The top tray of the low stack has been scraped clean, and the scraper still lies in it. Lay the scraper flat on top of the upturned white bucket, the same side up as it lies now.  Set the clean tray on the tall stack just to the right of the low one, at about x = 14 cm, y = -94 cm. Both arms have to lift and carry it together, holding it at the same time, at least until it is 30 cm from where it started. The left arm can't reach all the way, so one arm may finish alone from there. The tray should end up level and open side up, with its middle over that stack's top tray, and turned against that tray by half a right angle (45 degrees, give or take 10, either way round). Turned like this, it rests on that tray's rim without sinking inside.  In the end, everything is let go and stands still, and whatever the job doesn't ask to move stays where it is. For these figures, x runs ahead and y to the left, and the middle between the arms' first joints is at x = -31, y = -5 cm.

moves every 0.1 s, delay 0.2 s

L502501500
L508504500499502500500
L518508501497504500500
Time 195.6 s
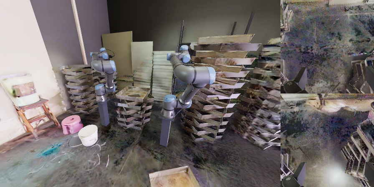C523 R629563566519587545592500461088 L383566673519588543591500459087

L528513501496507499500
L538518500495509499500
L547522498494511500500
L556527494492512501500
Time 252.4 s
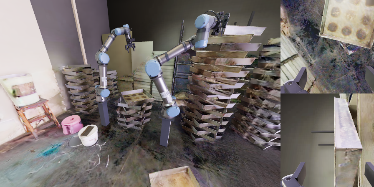C523 R665452487584494554504600504088 L472506629519597514421524444087

done
